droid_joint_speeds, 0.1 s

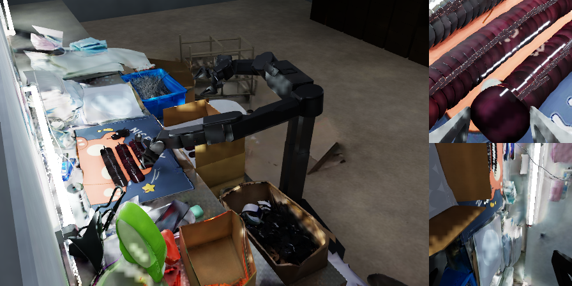R joints -49 62 34 -141 -27 31 80, 374 -238 237, 93 2 -37, 37 -1 93, 99. L joints 82 -3 -101 21 103 -17 -44, 719 32 52, 43 -43 -80, -56 -82 14, 57. Camera 914 1482 1116, -28 -78 -56, -94 34 0

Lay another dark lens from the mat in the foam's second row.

[0.00, 0.00, 0.00, 0.00, 0.00, 0.00, 0.00, 0.00, 0.17, -0.27, 0.01, 0.78, 0.01, 0.58, -0.04, 0.45]
